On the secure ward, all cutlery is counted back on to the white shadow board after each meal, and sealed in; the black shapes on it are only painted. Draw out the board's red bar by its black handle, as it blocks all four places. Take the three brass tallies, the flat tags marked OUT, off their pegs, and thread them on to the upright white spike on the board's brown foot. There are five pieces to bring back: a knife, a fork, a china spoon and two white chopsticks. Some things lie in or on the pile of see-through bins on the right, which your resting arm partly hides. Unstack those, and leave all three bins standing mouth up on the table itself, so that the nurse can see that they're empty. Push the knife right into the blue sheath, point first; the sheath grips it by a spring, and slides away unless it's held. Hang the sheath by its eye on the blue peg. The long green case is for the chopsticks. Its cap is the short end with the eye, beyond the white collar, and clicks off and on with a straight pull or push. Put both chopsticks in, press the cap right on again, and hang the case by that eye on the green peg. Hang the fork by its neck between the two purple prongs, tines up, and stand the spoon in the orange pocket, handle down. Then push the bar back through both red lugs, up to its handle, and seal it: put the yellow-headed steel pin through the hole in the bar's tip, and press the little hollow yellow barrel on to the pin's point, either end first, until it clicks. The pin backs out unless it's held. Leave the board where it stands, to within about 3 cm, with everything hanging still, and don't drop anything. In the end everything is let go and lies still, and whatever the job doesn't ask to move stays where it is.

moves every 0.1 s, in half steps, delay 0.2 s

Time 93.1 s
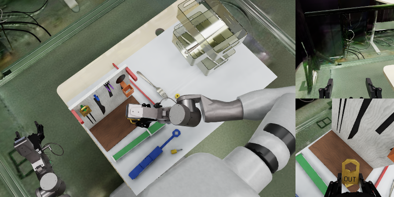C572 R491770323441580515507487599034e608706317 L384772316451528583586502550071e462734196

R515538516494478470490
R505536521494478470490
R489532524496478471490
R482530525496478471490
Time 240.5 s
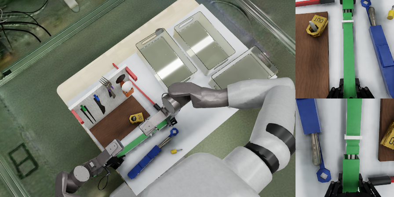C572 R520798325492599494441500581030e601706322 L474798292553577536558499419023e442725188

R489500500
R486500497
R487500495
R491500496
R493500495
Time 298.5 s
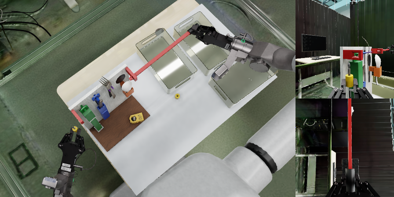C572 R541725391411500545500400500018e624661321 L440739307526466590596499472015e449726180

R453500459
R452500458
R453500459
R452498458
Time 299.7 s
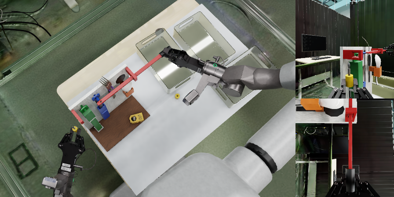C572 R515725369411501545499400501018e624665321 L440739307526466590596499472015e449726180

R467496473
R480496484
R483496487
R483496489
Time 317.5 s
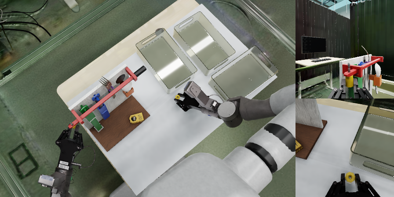C572 R529787346434563541553500585021e624684316 L441729308526466590596499472015e448724176

R415414460501468503490
R416412462501468503490
R425422466499472502490
R435430474499478502490
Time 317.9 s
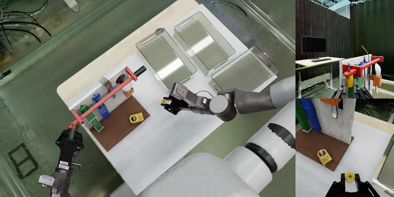C572 R513771337426563524532501595021e624679319 L441729308526466590596499472015e448724176

R446444478499482504490
R454450481500484504490
R443440475499480502490
R430422465499474502490
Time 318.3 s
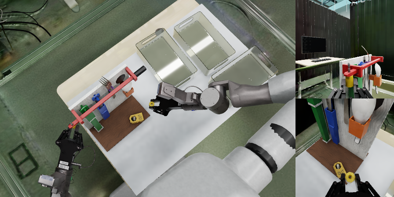C572 R503760332423563513518502598021e622679321 L441729308526466590596499472015e448724176

R421408466502472507490
R423408467502472507490
R438424472502478505490e472552507
R449438481503484503490e472546507
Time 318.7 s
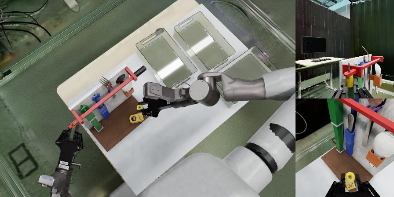C572 R490747324422563497499504600021e619684322 L441729308526466590596499472015e448724176

R452444475501484503490
R442434472503480503490
R425426466503478503490
R413420465503478503490
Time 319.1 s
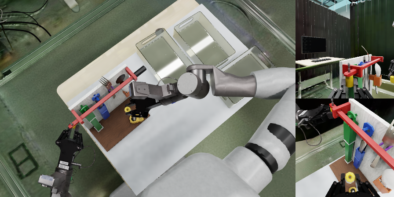C572 R480735319423563487486503599021e610693325 L441729308526466590596499472015e448724176

R416430468502484505490
R426444475502488505490
R435458474501490503490
R455472483502494501490
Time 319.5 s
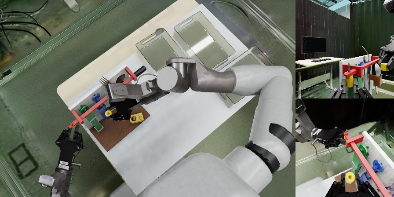C572 R465723313424562479475502597021e593701330 L441729308526466590596499472015e448724176

R453472482502494501490
R451474482502492501490
R448470479502492501490e438484522
R459478485e450478520
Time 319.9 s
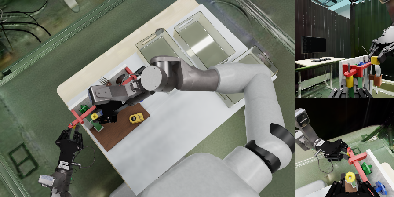C572 R455717309425562476470501595021e581703334 L441729308526466590596499472015e448724176

R473484492502496501490
R478494500
R478502509
R478504507
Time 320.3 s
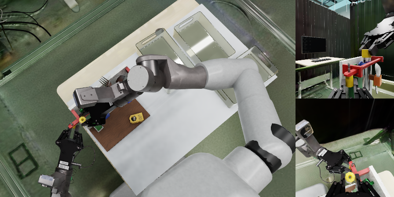C572 R449714307426562474467501595021e572700337 L441729308526466590596499472015e448724176

R483502504e489478513
R486502503e492474516
R488502510
R488502508
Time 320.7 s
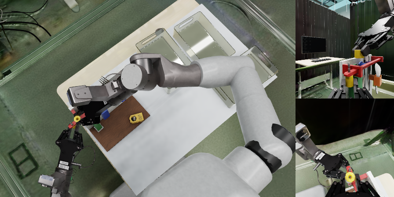C572 R445714308426561473467501594021e570698338 L441729308526466590596499472015e448724176

R488502504
R491502501
R496502500e497484507
Re499484508
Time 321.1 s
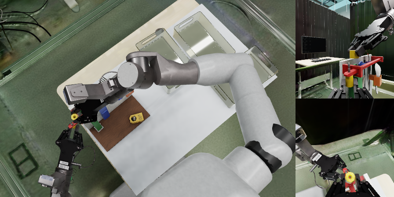C572 R443715310426562474467501595021e568696339 L441729308526466590596499472015e448724176

R500502504
hold
hold
hold
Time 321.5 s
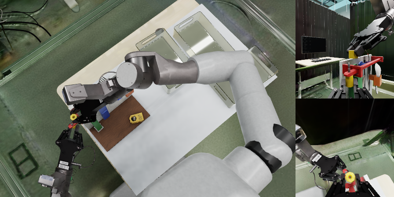C572 R443715309426562474467501594021e568695340 L441729308526466590596499472015e448724176

R495502496
R489502489
R487502484
R487502484e483490504
R488506487e485488505
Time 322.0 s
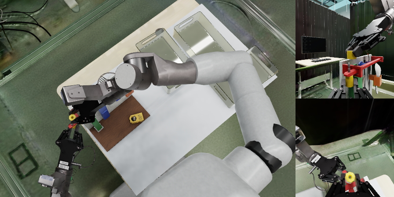C572 R441715308426562474467500595021e567694340 L441729308526466590596499472015e448724176

R489504489
R493508491
R498510495
R501514498
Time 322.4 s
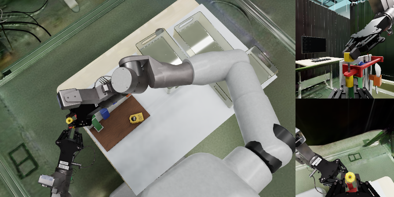C572 R439716306426562474467500594021e565694340 L441729308526466590596499472015e448724176

R503518499e505492504
R503518499e504490506
R504518501
R503516499
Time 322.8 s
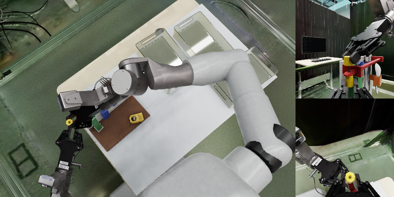C572 R439719306426561474467500594021e565693340 L441729308526466590596499472015e448724176

R504518500
R504518500
R504518500
R504518500
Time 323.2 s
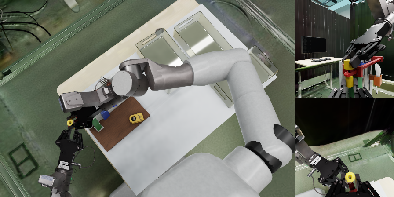C572 R439720306425561474467500594021e566693340 L441729308526466590596499472015e448724176

R504520500
R504514500
R504514500
R504514500
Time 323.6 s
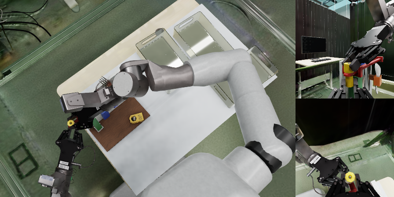C572 R439721306425561474467500594021e566693340 L441729308526466590596499472015e448724176

R504514500
R504514500
R504514500
R504514500
R504514500
R503508499501498496514 L500504500500500500515
R501500498501498496514 L500506500500500500515
R501500498501500496511 L500506500500500500513
R497496497 L501512498
R516488502 L497514486
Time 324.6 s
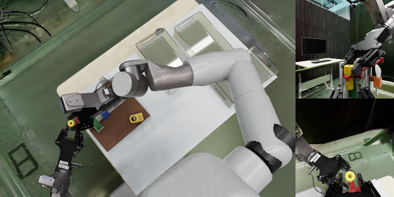C572 R440722306426562474467500594033e567693340 L441729308526464590596499472029e448724176

R534480506 L493516474
R550468504 L489520462
R552464498 L489518460
R546466496 L492516463
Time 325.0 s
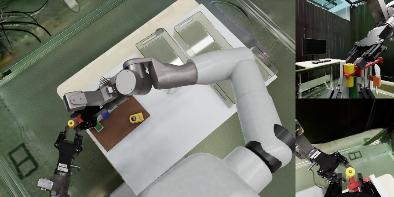C572 R445719307426563474467500594033e570692341 L439729304525464590596499472029e448723174

R530478499 L496514475
R524484498 L498512478
R525484496 L497510480
R523484496e524478505 L497512480
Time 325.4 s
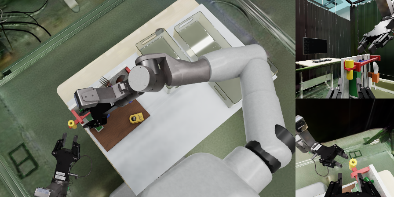C572 R452714307426562474467500594033e577689342 L438730299525464590596499472029e447721170

R518488496e521476506 L500512483
R515490499 L499510487
R513490499 L500510487
R511490498 L500510487
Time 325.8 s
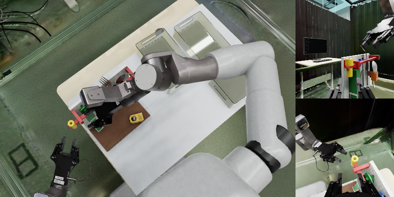C572 R456711307426562474467500594033e581686342 L437731296525464590596499472029e447719168

R511490498 L500510487
R511490498 L498510489
R508494496e510486502 L501508492
R503496497e506488502 L501510496
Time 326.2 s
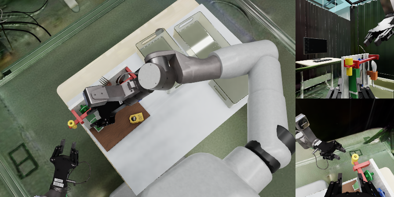C572 R458710307426562474467500594033e583685342 L437731294525464590596499472029e447719167

L501510496
L501508498
L501510498
L501510498
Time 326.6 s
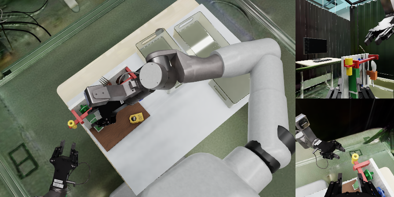C572 R458709306426562474467500594033e583684342 L437731294526465590596499472029e447719167

L501510498
L501510498
L501508498
L501508498
L501506498
L501506498
L501506498
L501504498
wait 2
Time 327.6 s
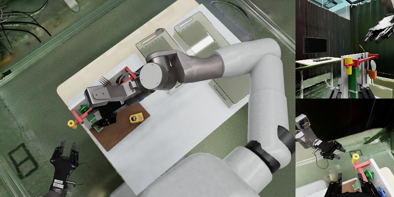C572 R458709306426562474467500594033e583684342 L437732294526465590596499472029e447718167

hold
hold
hold
hold
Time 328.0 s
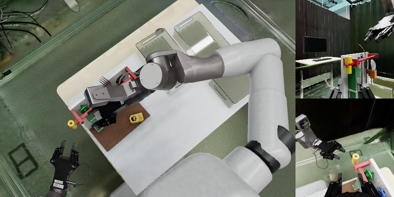C572 R458709306426562474467500594033e583684342 L437732293526465590596499472029e447718167

hold
hold
hold
hold
